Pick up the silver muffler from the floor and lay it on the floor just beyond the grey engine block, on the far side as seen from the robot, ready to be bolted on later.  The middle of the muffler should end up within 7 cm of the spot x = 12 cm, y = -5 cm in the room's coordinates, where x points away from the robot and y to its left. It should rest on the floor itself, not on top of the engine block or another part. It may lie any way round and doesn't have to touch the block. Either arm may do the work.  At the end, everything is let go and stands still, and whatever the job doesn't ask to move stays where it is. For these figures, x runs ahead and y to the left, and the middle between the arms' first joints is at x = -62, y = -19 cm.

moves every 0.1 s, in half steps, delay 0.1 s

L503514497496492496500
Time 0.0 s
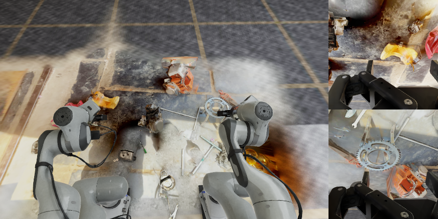C557 R593713383497587550400498497088e584672231 L412714375496587548400499494087e434672226

L505526494493486493500
L511548488487476488500
L512560484481468482500
L516578480477462481500
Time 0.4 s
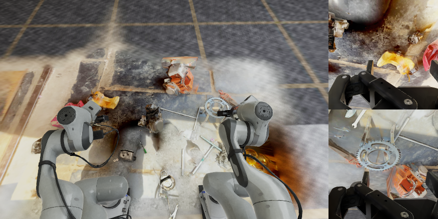C557 R593713383497587550400498497088e584672231 L414721373497591541402506480087e436671228

L518586481477460481500
L522592479478460480500
L519592479479460478500
L519590479478460480500
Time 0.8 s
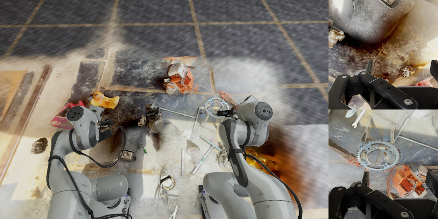C557 R593713383497587550400498497088e584672231 L418740368502597524415514450087e440664235

L520592481476460478500
L522590482476460478500
L519590482478460480500
L522590482478460480500
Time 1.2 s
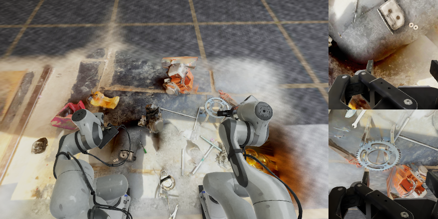C557 R593713383497587550400498497088e584672231 L422759363513599509437515424087e440656246

L523590483478460480500
L524592486478460480500
L525592488478460480500
L525582490482466481500
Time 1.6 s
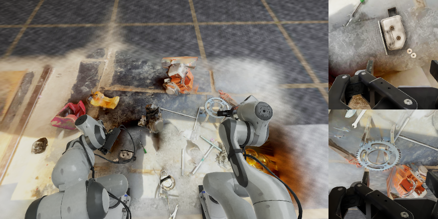C557 R593713383497587550400498497088e584672231 L427778359527596498465508407087e436648264

L525570493485470484500
L521552498490480488500
L517542499493488493500
L510528504497494497500
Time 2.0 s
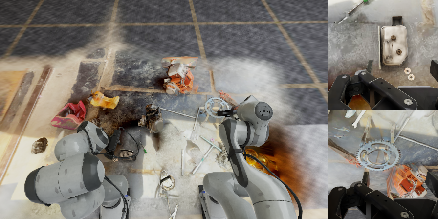C557 R593713383497587550400498497088e584672231 L432792356538592494483500401087e430645283

L507520501
L504508501
hold
hold
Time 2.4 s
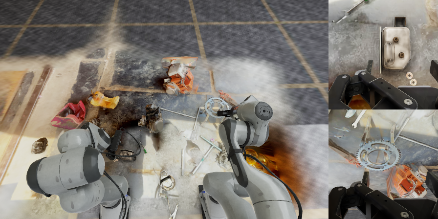C557 R593713383497587550400498497088e584672231 L434795357539592494485499401087e429644288

hold
L506510500
L514518497
L520534494
L524542495
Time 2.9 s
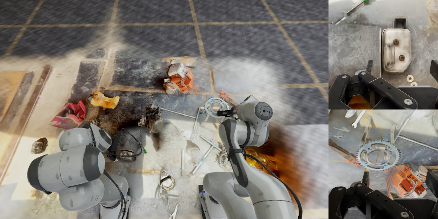C557 R593713383497587550400498497088e584672231 L435797356539592494485500401087e429645291

L522548496
L521548501500498500500
L517540502
L514532502
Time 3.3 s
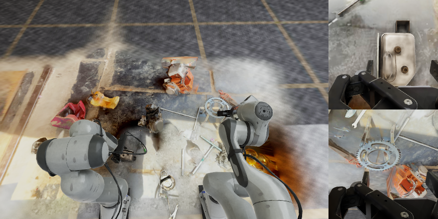C557 R593713383497587550400498497088e584672231 L440807355539592494486499401087e430646303

L510522501
L507516501
L504510501501500501460
L501506501501500501460
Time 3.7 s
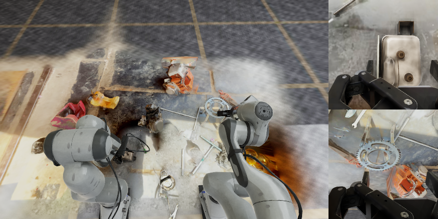C557 R593713383497587550400498497088e584672231 L441811355539592494486499401086e431648310

L503502500500500500460
L501502499500500500460
L501502499500500500460
L500502500500500500460
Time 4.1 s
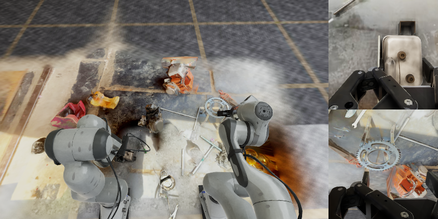C557 R593713383497587550400498497088e584672231 L442811355539592495486500401059e432648311

L500502500500500500460
L501488501500500500460
L500474503
L499446510
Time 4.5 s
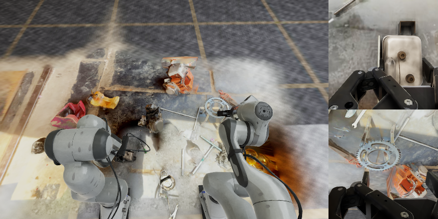C557 R593713383497587550400498497088e584672231 L442810355538592495486500401059e431647309

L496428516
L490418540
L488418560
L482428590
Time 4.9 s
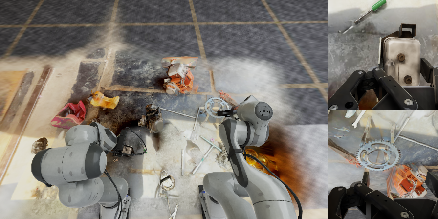C557 R593713383497587550400498497088e584672231 L441796362539592496486501401054e430645294

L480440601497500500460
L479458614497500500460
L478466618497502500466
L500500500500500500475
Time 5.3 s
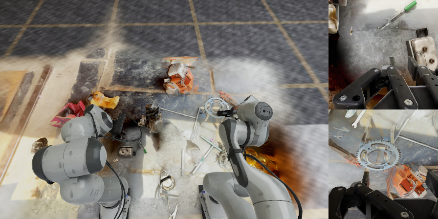C557 R593713383497587550400498497088e584672231 L437784384539592496486501401020e429645297

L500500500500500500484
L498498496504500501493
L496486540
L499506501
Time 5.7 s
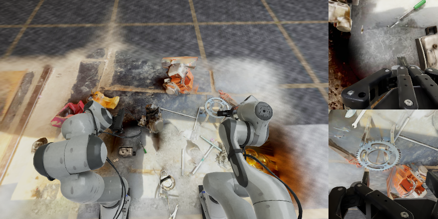C557 R593713383497587550400498497088e584672231 L437783388539592496486502401000e429645300

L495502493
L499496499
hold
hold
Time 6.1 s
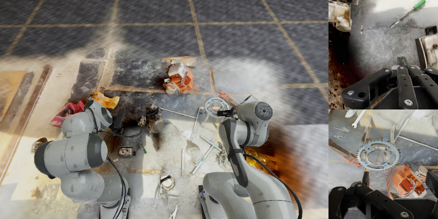C557 R593713383497587550400498497088e584672231 L437783387539592496486502401000e429646301

hold
hold
L497504486499496501540
L495508470499494501540
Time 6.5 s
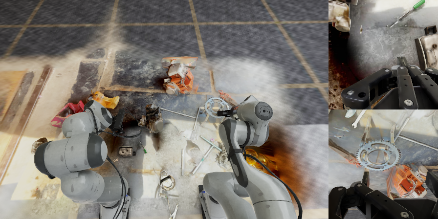C557 R593713383497587550400498497088e584672231 L437783387539592496486501401001e429645300

L489514444500490503540
L486514430501486501540
L485524410501484501540
L485532402500484503540
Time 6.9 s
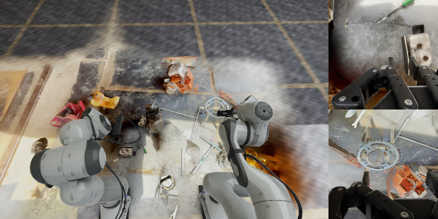C557 R593713383497587550400498497088e584672231 L434787375538593498494500400032e429645293

L493538425500486503540
L501536457501488501540
L508528488501492501533
L508522497500496503525
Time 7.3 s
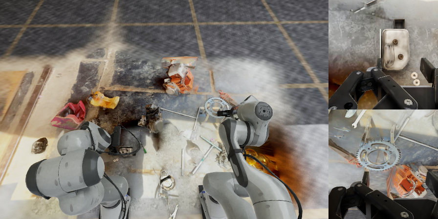C557 R593713383497587550400498497088e584672231 L433794361537593501504499400066e430644286

L506510503501498501516
L503502503500498500508
hold
hold
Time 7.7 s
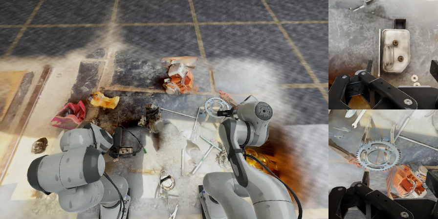C557 R593713383497587550400498497088e584672231 L434796361536593501506499400087e430644289

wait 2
L506514500
L511528500
L520550502
L524560506
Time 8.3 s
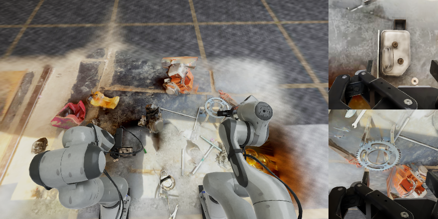C557 R593713383497587550400498497088e584672231 L435799361536593501506499400087e430645294

L521556506
L516544506
L510526504
L507520501
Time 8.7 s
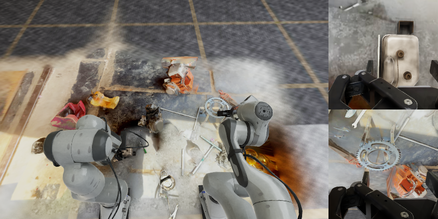C557 R593713383497587550400498497088e584672231 L440809361536593501506498400087e432648310

L503512500501502501460
L501508501501502501460
L499502501501500501460
L500502500500500500460
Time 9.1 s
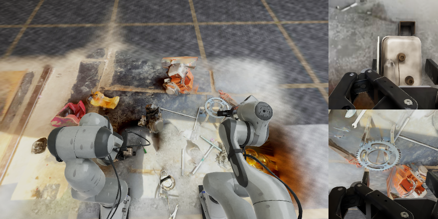C557 R593713383497587550400498497088e584672231 L440812361536593501505499400070e433649313

L500502500500500500460
L500502500500500500460
L500502500500500500460
L500488500500500500460
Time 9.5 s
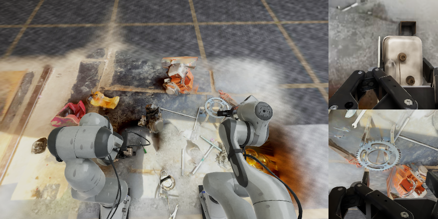C557 R593713383497587550400498497088e584672231 L440811362536593501505499400059e432648313

L499474501
L499446510
L498428514
L493418534
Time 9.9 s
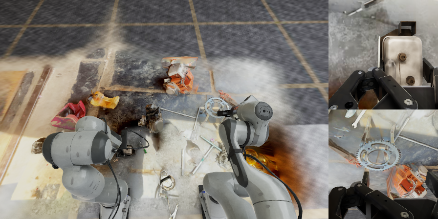C557 R593713383497587550400498497088e584672231 L440805363536593501505499400059e431647305

L488418551
L484426583
L481434597
L480452610
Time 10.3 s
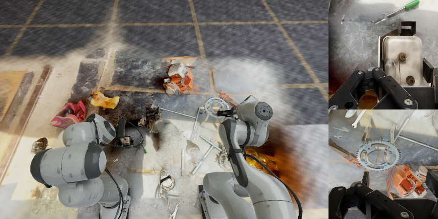C557 R593713383497587550400498497088e584672231 L438789377536593502505500400059e430645295

L480462613
L485474619
L489476621
L494482622
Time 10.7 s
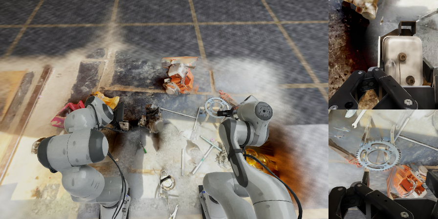C557 R593713383497587550400498497088e584672231 L435782401536593502505500400059e429647308

L498486620
L506492623
L511496624
L513502624
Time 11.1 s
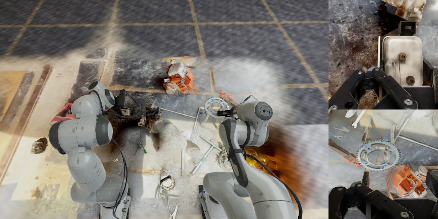C557 R593713383497587550400498497088e584672231 L436781426536593501505500400059e429655326

L512504623
L520508619
L526510619
L537520616
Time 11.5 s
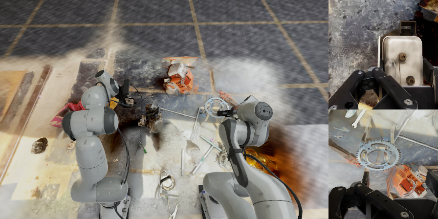C557 R593713383497587550400498497088e584672231 L440783451536593501505499400059e429668344

L544526611
L563542585
L578554563
L567562537
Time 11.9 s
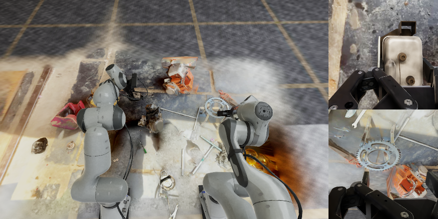C557 R593713383497587550400498497088e584672231 L452792470536593501505499400059e432686358

L546564529
L519556518
L512548514
L507534510
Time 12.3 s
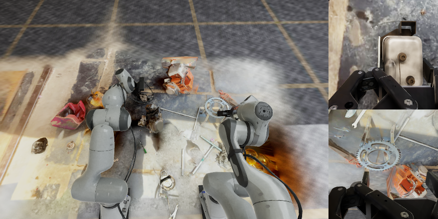C557 R593713383497587550400498497088e584672231 L461807475536593500505499400059e436698364

L505524507
L500510506
L499508504
L499508504
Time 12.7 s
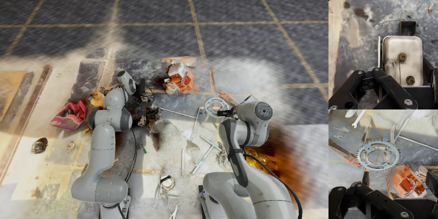C557 R593713383497587550400498497088e584672231 L462811475536593500505499400059e437702365

L499506504
L499506504
L499506504
L499506504
L499506504
L499506504
L499506504
L499506504503498500528
L499504504503498500528
L499504504503498500528
L499496501500500500522
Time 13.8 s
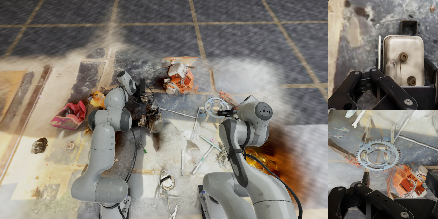C557 R593713383497587550400498497088e584672231 L462813475536593501505499400070e437702365

L490474502500500500513
L483462498500500500505
L473440497
L469426493
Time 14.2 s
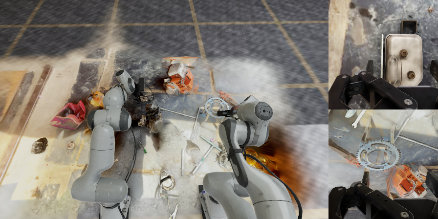C557 R593713383497587550400498497088e584672231 L460807476536593502505500400087e436699364

L467422494
L470426494
L479450497
L486466495
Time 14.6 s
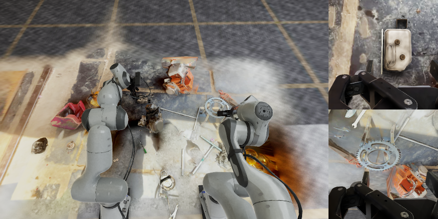C557 R593713383497587550400498497088e584672231 L454792476536593502505500400087e433691361

L493488496
L496496496
L497500497
hold
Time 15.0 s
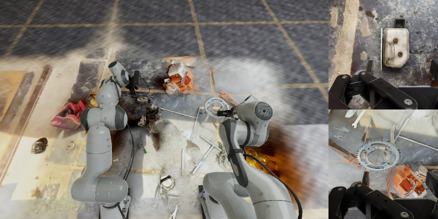C557 R593713383497587550400498497088e584672231 L453789475536593502505500400087e433689360

hold
hold
hold
hold
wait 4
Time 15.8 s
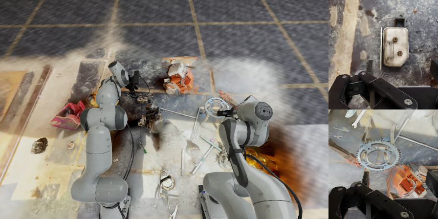C557 R593713383497587550400498497088e584672231 L453789475536593502505500400087e433689360

hold
hold
hold
hold
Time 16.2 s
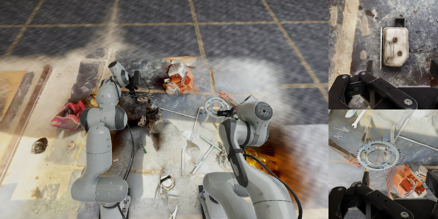C557 R593713383497587550400498497088e584672231 L453789475536593502505500400087e433689360

hold
hold
hold
hold
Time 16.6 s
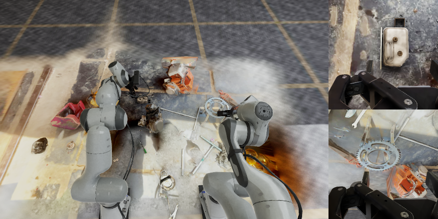C557 R593713383497587550400498497088e584672231 L453789475536593502505500400087e433689360

done
